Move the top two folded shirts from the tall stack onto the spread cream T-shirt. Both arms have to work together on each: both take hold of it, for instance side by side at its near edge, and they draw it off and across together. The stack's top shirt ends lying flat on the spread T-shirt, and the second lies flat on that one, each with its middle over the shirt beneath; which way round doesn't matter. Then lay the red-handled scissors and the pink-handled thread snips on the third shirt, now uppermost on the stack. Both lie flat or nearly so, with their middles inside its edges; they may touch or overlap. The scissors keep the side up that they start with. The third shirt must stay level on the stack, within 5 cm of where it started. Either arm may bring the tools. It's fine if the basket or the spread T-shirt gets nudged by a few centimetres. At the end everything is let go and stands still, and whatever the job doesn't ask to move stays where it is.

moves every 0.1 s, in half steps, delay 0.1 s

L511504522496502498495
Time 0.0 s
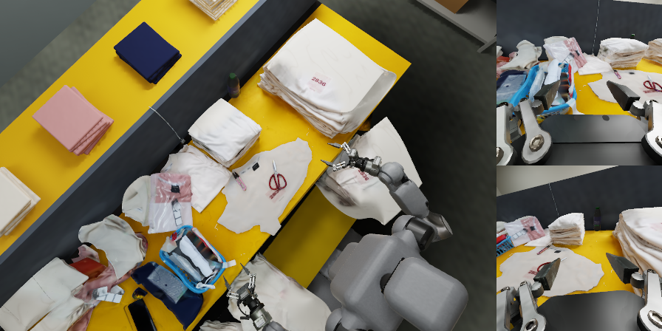C578 R590811334413527541543501590089e714819240 L481808203444529578581500559088e594817096

L521510545493506498495
L531508565492510496489e445472471
L533512568491510495491e429464465
L537516570489512496494
L524508545493508498500
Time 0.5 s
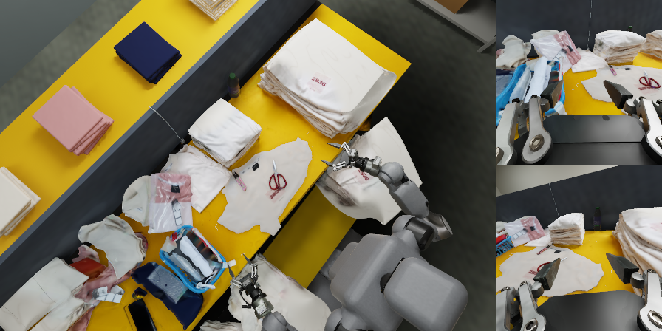C578 R590811334413527541543501590089e714819240 L486811215448536578584502555077e583813092

L524504545496506498492e442472483
L529510557492508496492e419464484
L539516569489512496494
L523506546493508498500
L524506548495508497491e427472503
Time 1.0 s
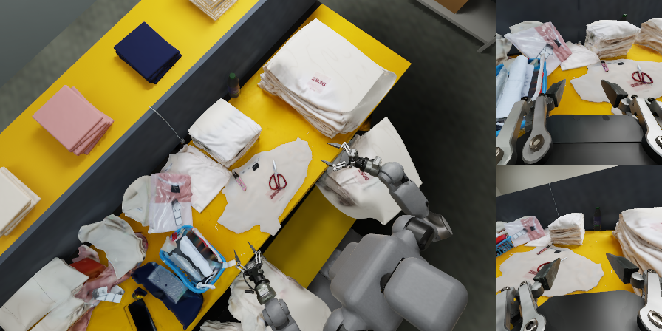C578 R590811334413527541543501590089e714819240 L492814228454543578587503549069e566809092

L527510558492508496492e399452503
L533514568490510498494
L521508545493506498500
L521510545493506498491e423464523
L525514555490508498492e404456535
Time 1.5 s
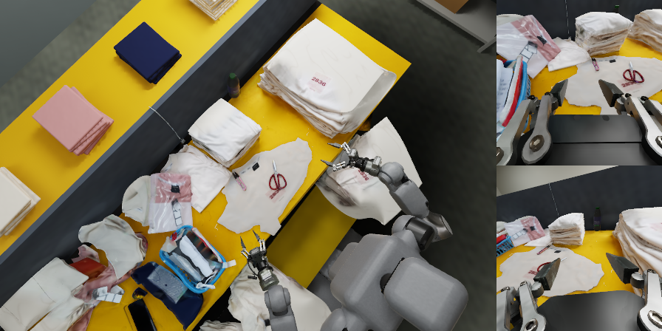C578 R590811334413527541543501590089e714819240 L498816241460549578590502544060e546803096

L531516565487510497494
L517508543493506498500
L520508543494508499491e444478539
L528518552492508496491e429472556
L531518560489510496494
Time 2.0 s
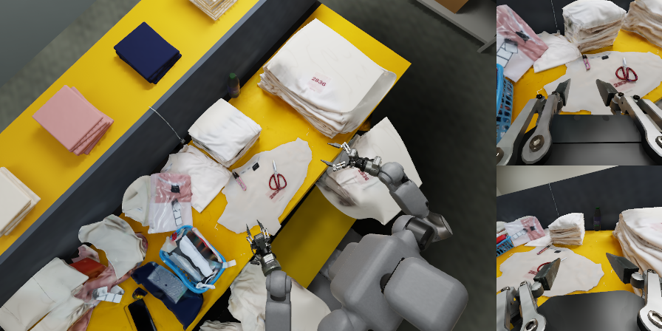C578 R590811334413527541543501590089e714819240 L505819253467556576592503538049e528796106

L519510542493506498500
L522514539494506499500
L532524548492506499500e454486564
L541526559490508498500e449484579
L523514538493506498500
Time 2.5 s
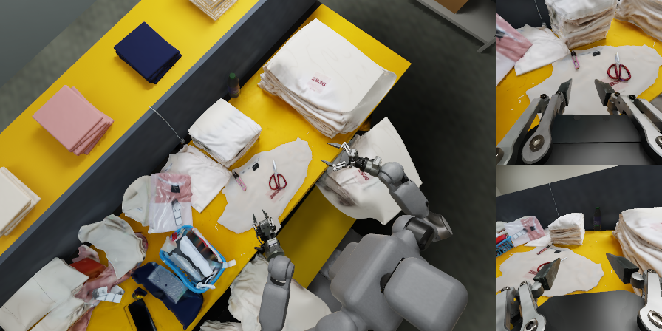C578 R590811334413527541543501590089e714819240 L513824266473562574595503532045e515793121

L524518535496504498500
L532526541493504498500
L548534551492508496500e473498574
L524520532494504499500e476482549
L526522531493504498500
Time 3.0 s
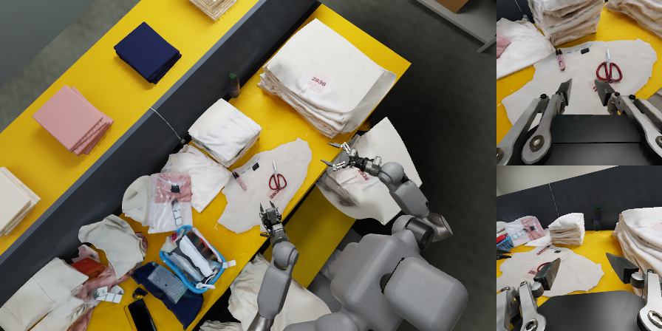C578 R590811334413527541543501590089e714819240 L521830276478567571596502527045e509794137

L536528540493506498500
L547534547492506496500
L527526527493504498500e483478548
L527522530496504498500e480468545
L525524534494504499500
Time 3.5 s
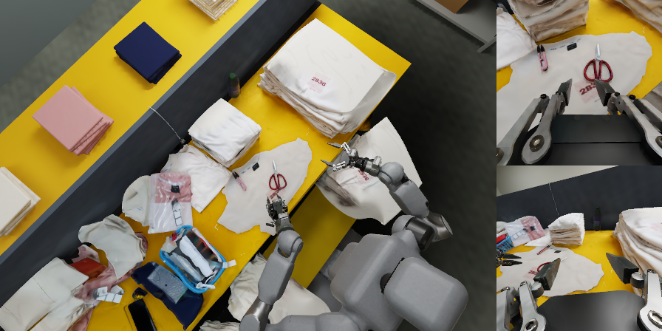C578 R590811334413527541543501590089e714819240 L530836285483571569597501523045e506793151

L535528533493506498500
L523522528494504499500e490478545
L515516518e485464536
L510510515497502500500
L511512514
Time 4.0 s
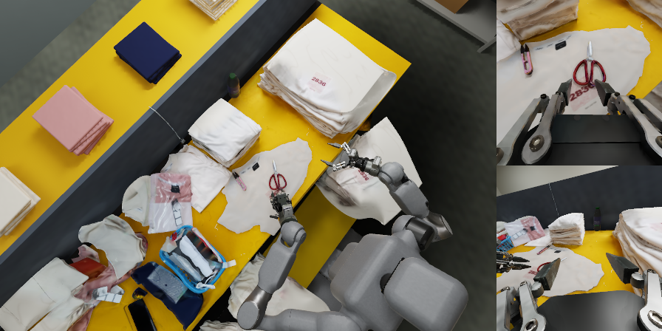C578 R590811334413527541543501590089e714819240 L537840292486574566598501520045e504788161

L510510512e490470526
L510510510497502500500e486456527
L506508511
L507508512
L509508508497502500500e492466525
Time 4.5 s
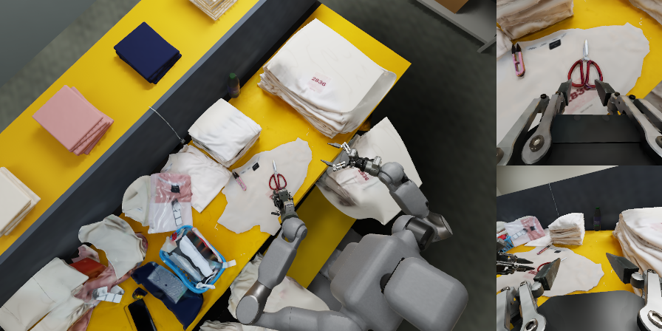C578 R590811334413527541543501590089e714819240 L539843295487575565598500519045e502783167

L508506506e491454523
L497500505
hold
hold
hold
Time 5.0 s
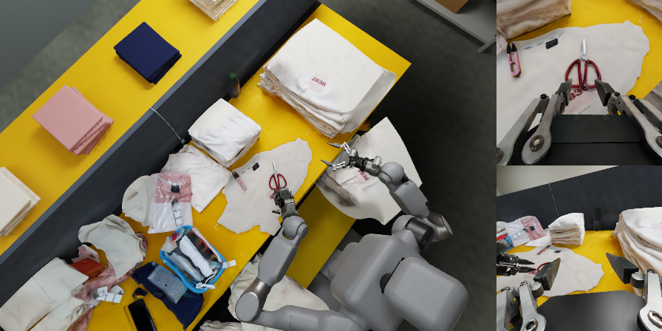C578 R590811334413527541543501590089e714819240 L540844295488575564598501518045e501778170

hold
L500514516
L499530530
L496540532
L491542530e505494535
L493536526e504486533
L489526522
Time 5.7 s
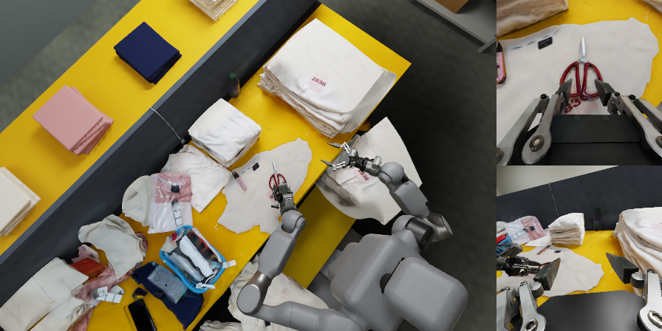C578 R590811334413527541543501590089e714819240 L540851303488575565598500518045e503779176

L493520516
L494518515
L501512507499498498486
L500506500499498498486e498482510
L499502498500500500460e496476508
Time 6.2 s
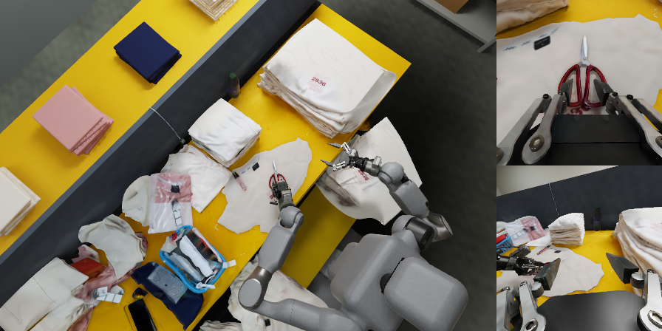C578 R590811334413527541543501590089e714819240 L539854306488575565598500519038e503779180

L499504498498502501465
L502502499500500500475
L502502499500500500475
L500476497500500500475
L500450497
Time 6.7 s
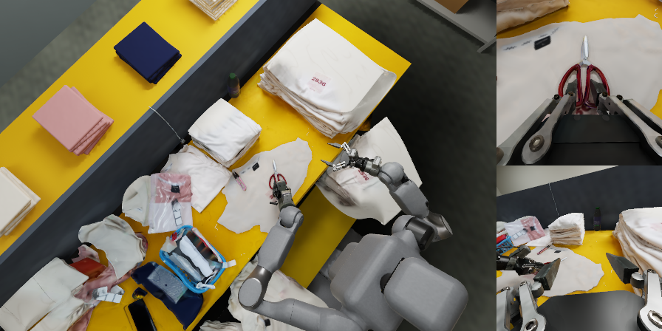C578 R590811334413527541543501590089e714819240 L539854306488576564598500519025e503776181

L492432496
L486428493
L488454495
L497478503e497478500
L500494500e498486504
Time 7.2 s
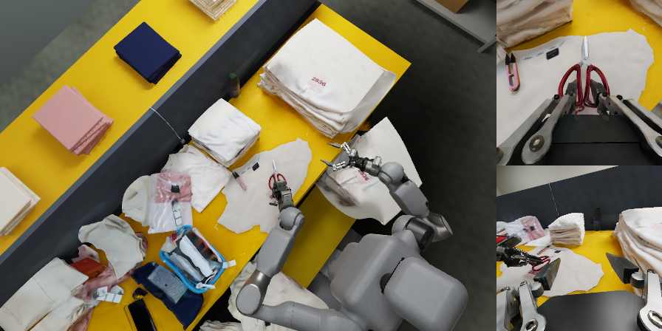C578 R590811334413527541543501590089e714819240 L537843304488576564598500519025e501770178

L501496502
L504496502
L503496503
L501496502
hold
hold
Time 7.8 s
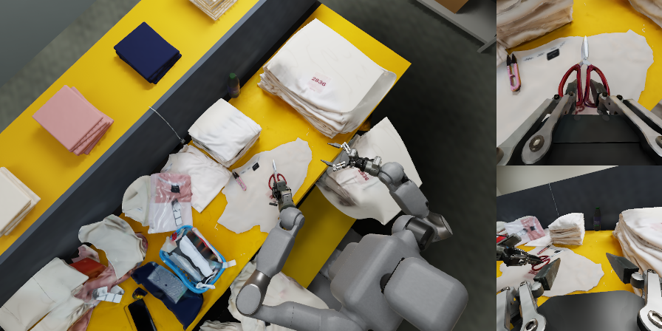C578 R590811334413527541543501590089e714819240 L537842304488575564598500519025e501769178

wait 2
L482502481500496500490
L464502463500492500490
L449504448498490501490
L448504447498490501490
L448502447500490500490
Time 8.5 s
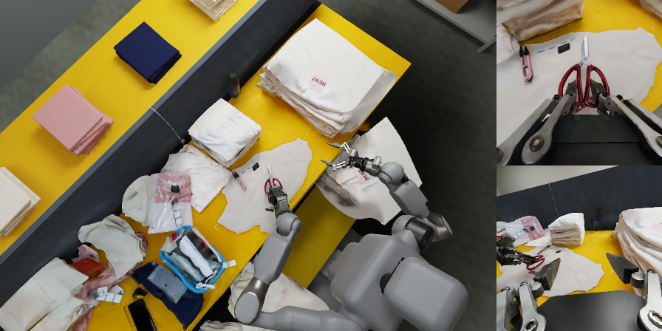C578 R590811334413527541543501590089e714819240 L530843297485576564597500524025e499768170

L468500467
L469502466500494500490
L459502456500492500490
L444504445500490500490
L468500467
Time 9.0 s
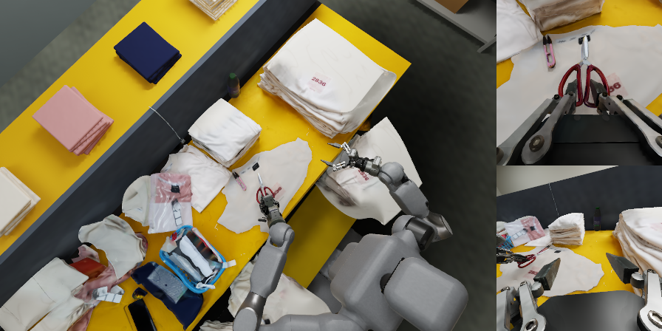C578 R590811334413527541543501590089e714819240 L519843286480576562595500531025e498767158

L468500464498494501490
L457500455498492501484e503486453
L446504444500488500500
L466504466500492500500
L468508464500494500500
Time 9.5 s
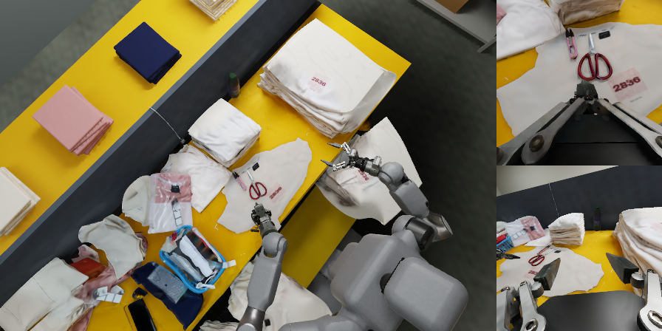C578 R590811334413527541543501590089e714819240 L509844275476576561593500537000e499764145

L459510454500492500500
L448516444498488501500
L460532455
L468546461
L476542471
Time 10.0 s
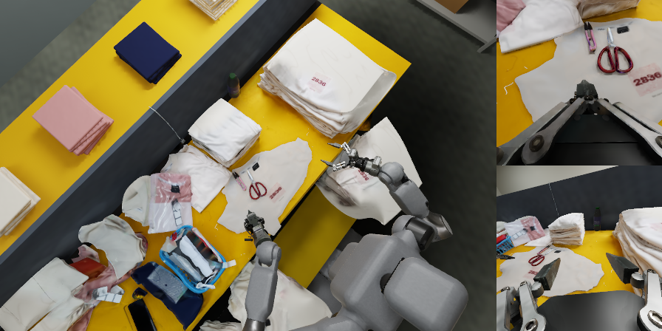C578 R590811334413527541543501590089e714819240 L500847266472575560591500542000e501764136

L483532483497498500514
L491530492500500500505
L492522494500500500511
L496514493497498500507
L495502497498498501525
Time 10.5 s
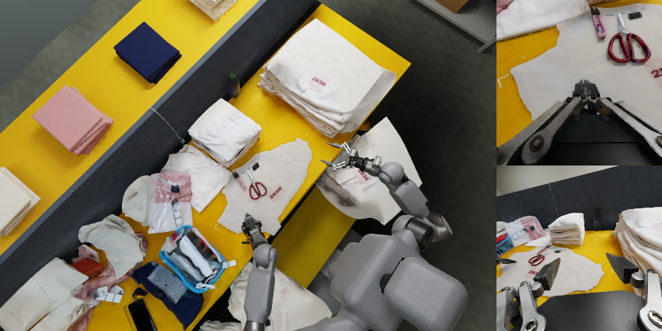C578 R590811334413527541543501590089e714819240 L497854263472575559591500542007e502766133

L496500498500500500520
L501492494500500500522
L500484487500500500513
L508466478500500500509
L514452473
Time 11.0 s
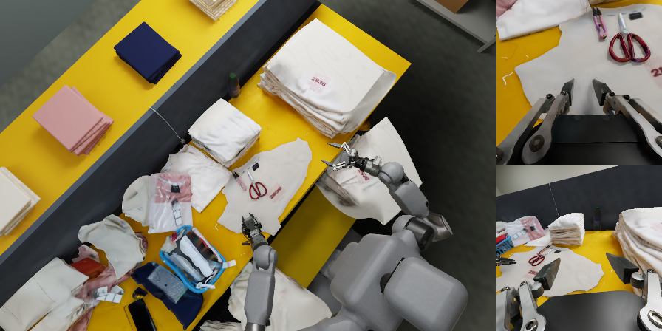C578 R590811334413527541543501590089e714819240 L497852261472576559591500542037e503765132

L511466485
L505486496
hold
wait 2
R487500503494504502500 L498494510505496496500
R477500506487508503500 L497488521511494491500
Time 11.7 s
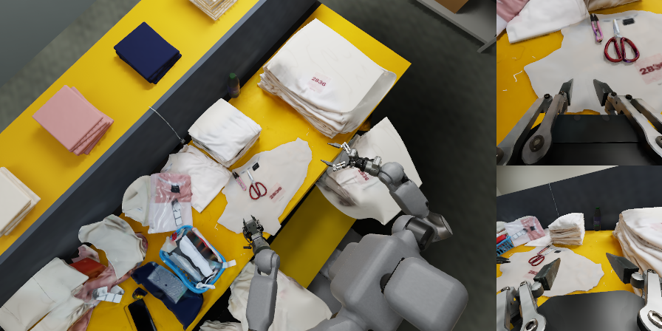C578 R590811334414528542544502590089e714819241 L499847258472575560590499543040e504763127

R455496506479510507500e487510550 L492480538517492483500
R441492510474514509500e512482586 L491474549523488478500
R435500507471514506500 L486470556526486478500
R434502505473514505500 L491472555526486475500
R430498506472514507500e457510590 L488472554526486475506
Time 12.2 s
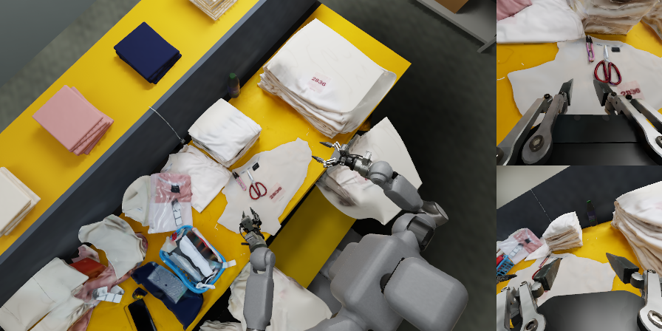C578 R579812337418533546555525580089e711820256 L498841269479568571584475548040e504765128

R430496509472516507500e437524581 L488472554525486477506
R431494511472516507500 L489472556525486477506e500536516
R428490510472516510500 L490470557526486475500e500540516
R428490513471516511500e417518569 L491472555528486474500
R428490513471516511500e427500578 L489472556526486475500
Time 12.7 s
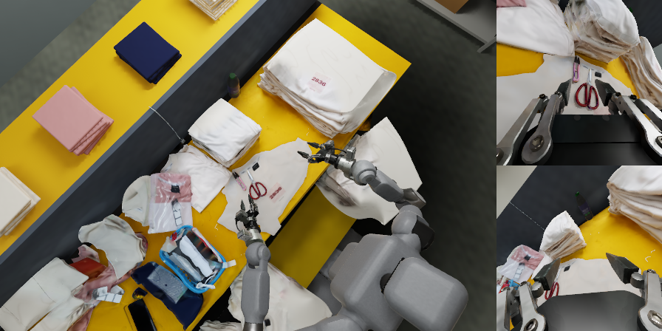C578 R563813340423541549564549559089e693827273 L497833283483553583569446549047e504772132

R435496515474516506500 L489474556526486475500
R432496512471516509500 L489472556526486475500
R428492510469516510500e410500551 L489474553526486475505
R429492512469518510500e413492551 L491472555526486475505
R435494515471518506500 L491476555526486475506e510554534
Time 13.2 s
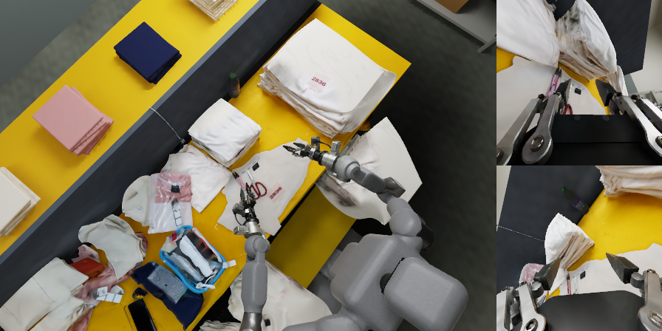C578 R547813343428550549568567532089e671829286 L495825297483536592548422539049e504781139

R432496512470516507500 L489478553526486475500e512560534
R435494512469516510500 L488484549525486474500
R436498511469518510500 L487486547526486475500
R432502512471516509500e422484515 L488490554523486478507
R425504513475514508500e426478520 L489496559521488478507
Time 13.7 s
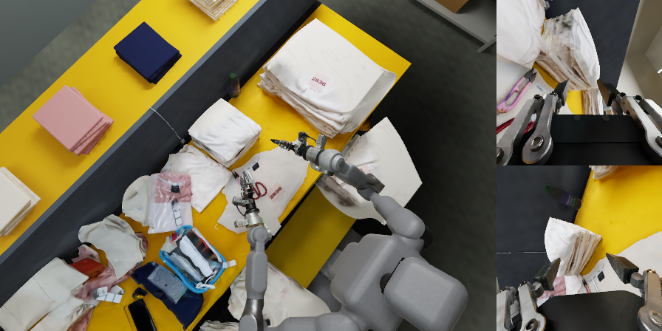C578 R532813347432558545565576501089e648829290 L493819310477517596525406523055e507793148

R442504514483512504500 L490496547516492484505
R448506509483510504500 L485506538515490487508e525546539
R454506510483510504500 L487508537514490486507e528548540
R458506509484508503500e470476520 L494514536511492485505
R464506507487506503500e485474526 L489508527511494491500
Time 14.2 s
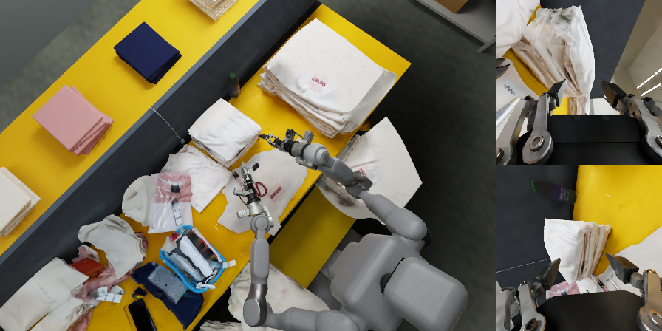C578 R518815349434562542561577481089e634825292 L492819322472507596510401510066e512804159

R479502509494504502500 L490506516506496495500
R483502504496504501500 L490510513503496495505
R483502504493504501500 L494504515506496495505
R481502503493502501500e497482521 L497504515506496495500
R484502503494502502500e505480525 L495506512503496495500
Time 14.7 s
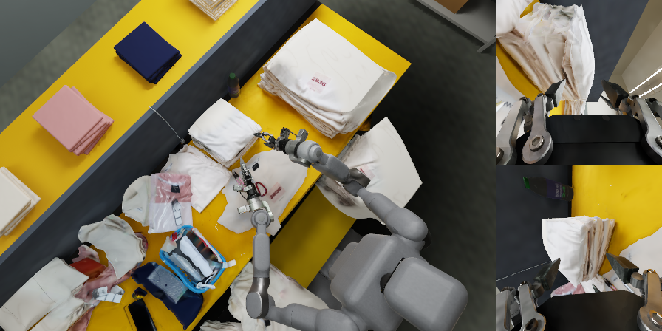C578 R512816350434564540558576472089e630821295 L491820327470502595504400504071e515808165

R488502507497504500500 L495504512503496495500
R485504504496504501500 L495504512506496495500
R487502503 L496506508505498496500
R493500501e503490513 L495506504
Re507490515
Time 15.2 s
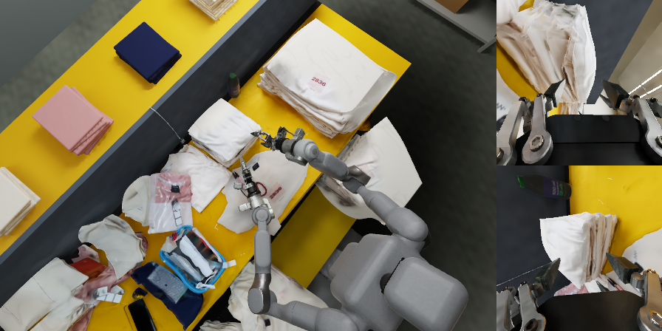C578 R509816351435565539557576468089e629819297 L490821329467500595501400501071e517811168

R501498504
hold
hold
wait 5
R493502504499500498483
R485506510499500498483
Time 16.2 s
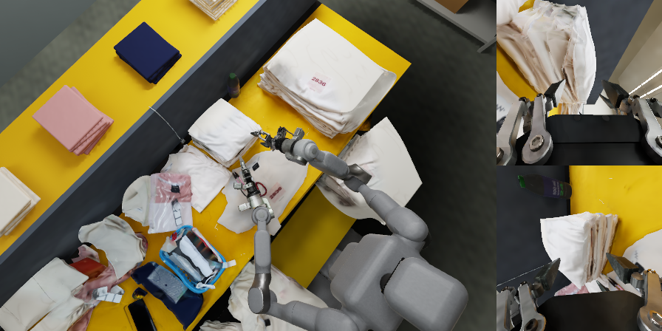C578 R509816352435565539557576468087e630818299 L490821329467500595501400500071e517811168

R481506511500500500470
R482508510500500500479
R485506507499500498471e499486514
R487504506499500498480e501484517
R493500511502502499486
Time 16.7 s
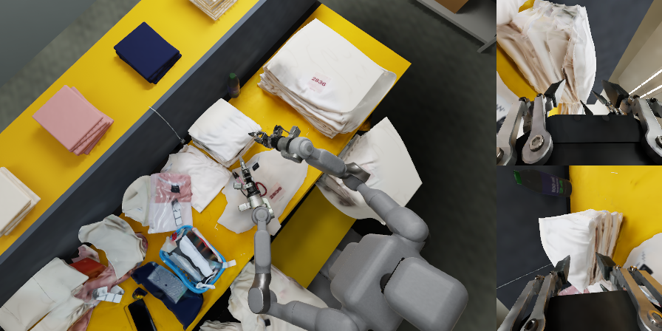C578 R505818354435566538557575468048e628815300 L490821329467500595501400500071e517811168

R495502507500502500495
R495500504
hold
R502502499500500500486e512494511
R507504496500500500486e519494513
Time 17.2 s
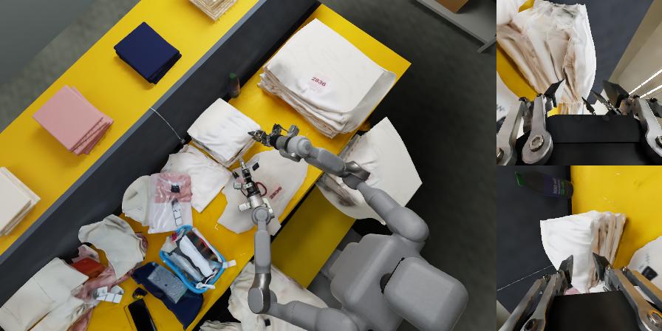C578 R504817355435566539557576467039e628814302 L490821329467500595501400500071e517811168

R510506497502498499479
R509506495502500499486
R508508494500500500484
R506506495500500500490
R505504496500500500483
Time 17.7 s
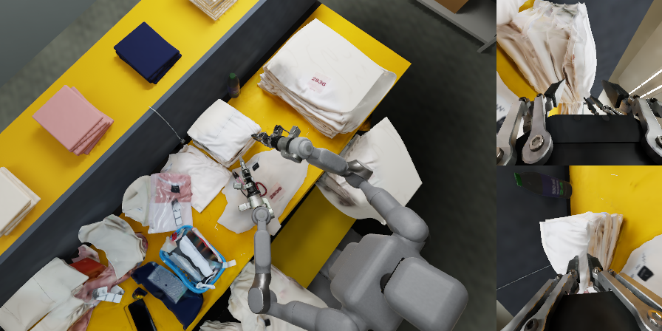C578 R505818354435566539557576468017e631814303 L490821329467500595501400500071e517811168

R502502499500500500484e508496506
R502502499500500500484e506494508
R503500500500500500484
R500500500
R502498499
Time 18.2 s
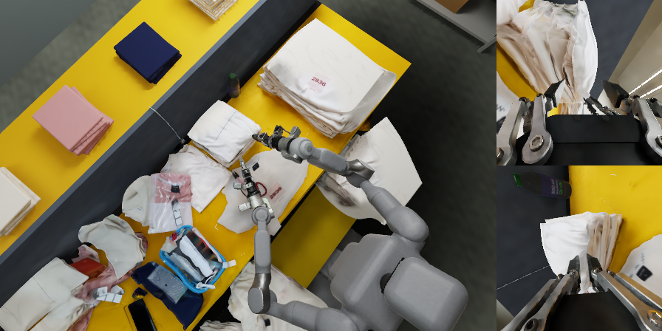C578 R506819354435565539557576467016e632813304 L490821329467500595501400500071e517811168

R502496499
R506496495
R510494490
R516492484500502500490
R519490482e523494512 L498500501
R519492479501504502490e527494514
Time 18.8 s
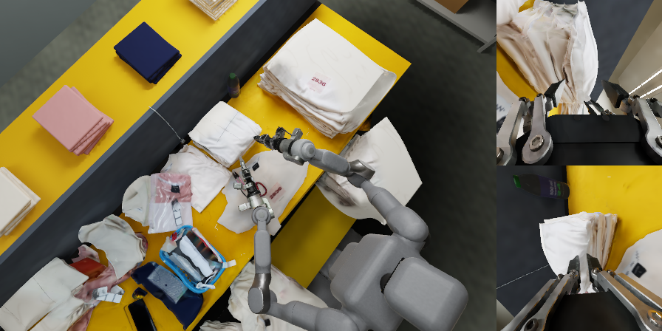C578 R508818351436566539557575466016e633814304 L490821330467500595501400500071e517811168

R520496481
R513498481
R511498485500502500490
R511498488
R511498488e520488515
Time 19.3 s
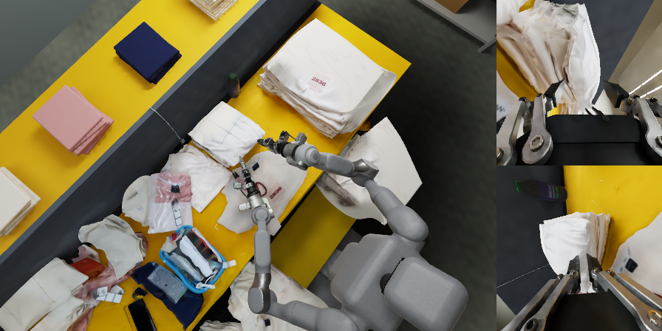C578 R512817347437566541556575465016e638814305 L490821330467500595500400500071e517811168

R510498490e522484518 L498500501
R509494492503502500490
R508492491
R508496491
R505500496e512490511
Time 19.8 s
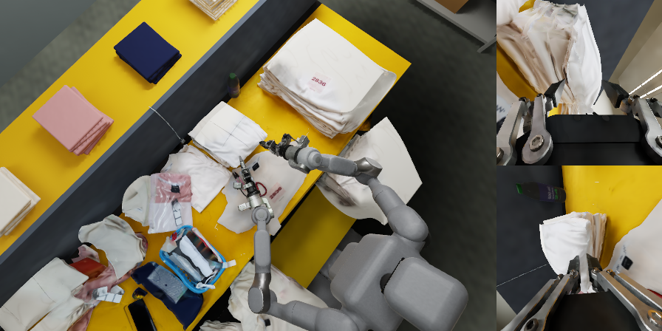C578 R515817345437566542555575465016e641813307 L490821330467500595500400500071e517811168

Re507488512
R498496501
R497494500
R498494501
R500494500
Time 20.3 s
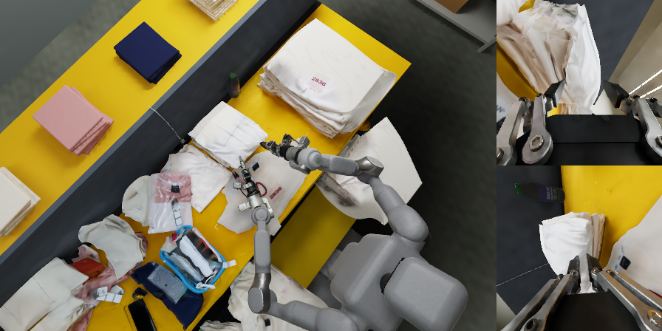C578 R515818345437566542556575465016e643812308 L490821330467500595501400500071e517811168

hold
hold
hold
hold
R500500500500500500540
R502500499500500500540
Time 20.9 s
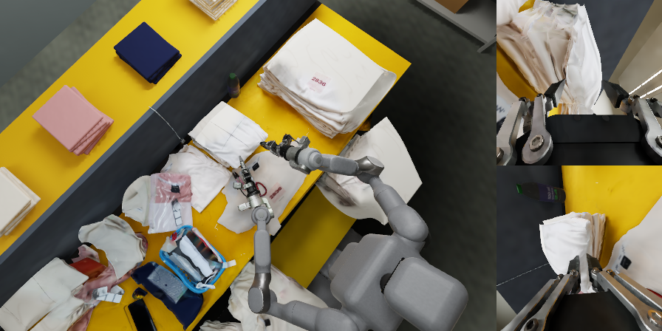C578 R515817345437565542555576465018e643811308 L490821330467500595501400500071e517811168

R503502497500500500540
R503504497499502498533
R498508501507500512519e532514492
R492512506516498526510e559536474
R498528504517498527500
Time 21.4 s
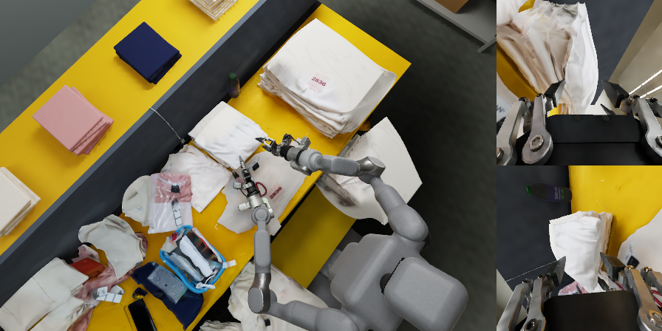C578 R514815346432558545549582469070e646813307 L490821330467500595501400500071e517811168

R498526504517496527500
R497522505517496530500 L499500498
R498524510516498528500
R495526509516498528500
R495524509516498528500e522540445 L500500497
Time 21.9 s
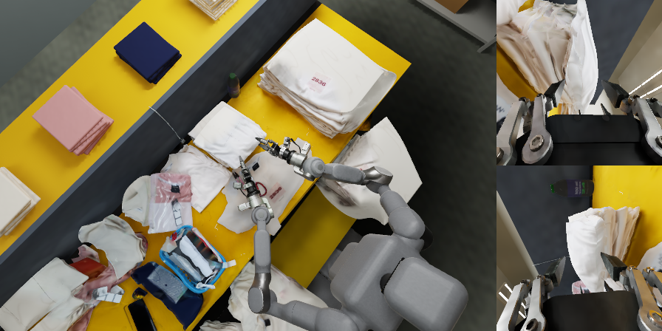C578 R511815348418526551522597487071e659823297 L490821330467500595500400500071e517811168

R499528508516500528500e517538445
R501526507516500528500
R503528503509500514490 L499500498500500500489
R503528503500500500490 L500500500500500500489
R500508500499500498475 L500498500500500500475
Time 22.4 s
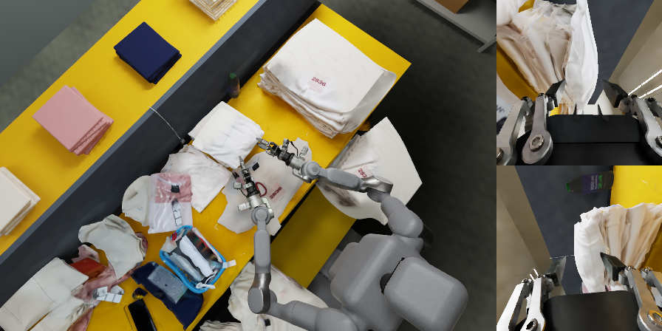C578 R510817349414501551501600500067e662830287 L490821330467500595501400500066e517811168

R500504500499500498480 L500498500500500500480
R500502500499500498460 L500496500500500500460
R500500500500500500460 L500496500500500500460
R500496500500500500462 L500496500500500500463
R500496500500500500479 L499510498497498500471
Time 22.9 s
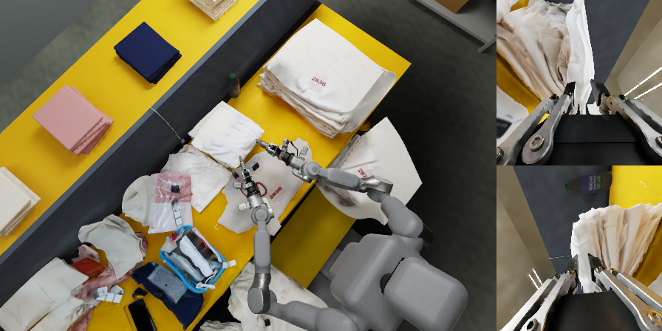C578 R510818350414502551502600500021e662830287 L490818330468499595501400499029e517810168

R500492500500500500480 L500508497496498498472
R500490500500500500480 L500506497496500498472
R500484500 L500500500
R500480500 L500496500
R500482500
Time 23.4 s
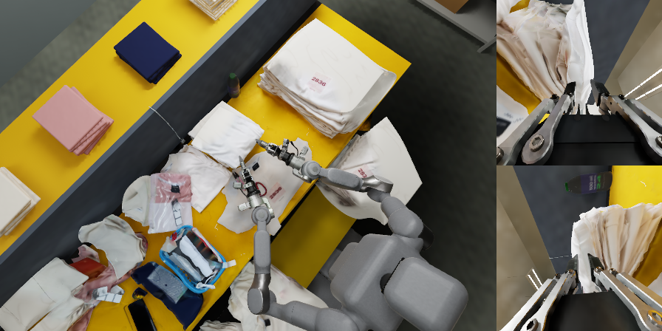C578 R510817349414503551503600499021e662830287 L490817330467500595500400500028e516810168

R500486500
R500490500 L499506498
R500490500 L499506498
R500492500 L500506500
R500492500 L500506500
R500492500 L500506500
R498494501 L500506500
R498494501 L500506500
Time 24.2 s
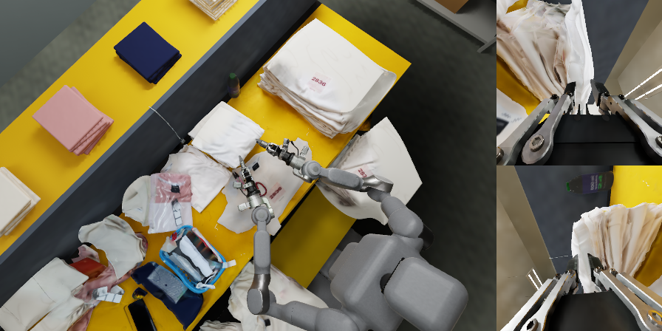C578 R510816349414502551502600499020e662830288 L490816330467500595500400500028e516809168

R500496503 L500506500
R501498502 L500506500
L500506500
L500506500
R500502500500500500540 L500504500
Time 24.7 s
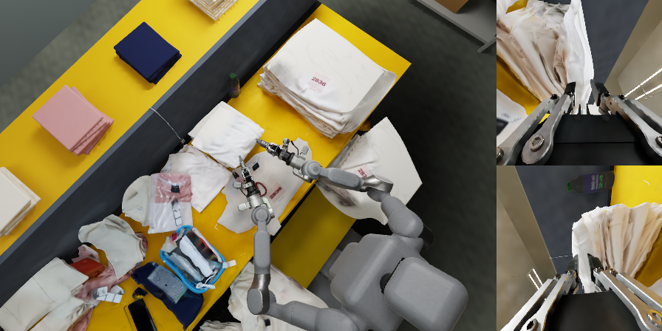C578 R510816349414502551502600499020e662830288 L490816330467500595500400500028e516809168

R500506500500500500540 L500502500
R500514500500500500540 L502496499
R500530497497500497521 L503492497501502502490
R499538498496500495508 L506492495503506500490
R499536498 L511490494503508500490
